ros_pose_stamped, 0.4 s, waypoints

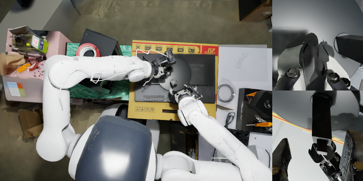R 347 -218 260, 43 12 -89, -63 75 -20, 61. L 432 -152 224, 26 -71 -65, -82 -52 25, 0. Camera 236 -35 1182, 5 3 -100, 25 -97 -2
right_pose: {position: {x: 0.3473, y: -0.2183, z: 0.2599}, orientation: {x: -0.353, y: 0.907, z: -0.024, w: 0.229}}
right_gripper: {position: 0.0607}
left_pose: {position: {x: 0.4323, y: -0.1518, z: 0.2237}, orientation: {x: 0.821, y: -0.391, z: 0.295, w: 0.294}}
left_gripper: {position: 0.0000}

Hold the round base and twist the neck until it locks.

right_pose: {position: {x: 0.3452, y: -0.2158, z: 0.2709}, orientation: {x: -0.355, y: 0.906, z: -0.023, w: 0.231}}
right_gripper: {position: 0.0624}
left_pose: {position: {x: 0.4336, y: -0.1524, z: 0.2381}, orientation: {x: 0.817, y: -0.391, z: 0.303, w: 0.297}}
